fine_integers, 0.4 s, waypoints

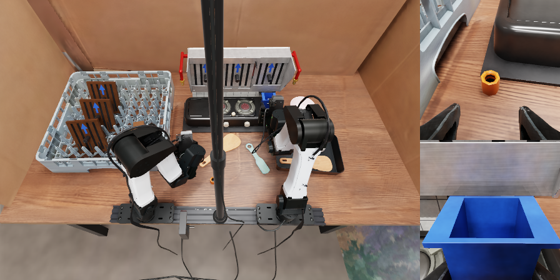R 451 -230 110, 98 2 -18, 2 -100 0, 44. L 290 121 58, 91 13 -38, 14 -99 0, 44. Camera -196 12 880, 52 1 -86, 1 -100 -1
45075,-23037,11003,-24086,-201,-20024,4361,29033,12140,5845,-25481,-1774,-16987,4417

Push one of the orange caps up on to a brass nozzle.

45916,-23038,10525,-24262,-195,-19995,3014,29033,12147,5848,-25457,-1775,-16991,4358
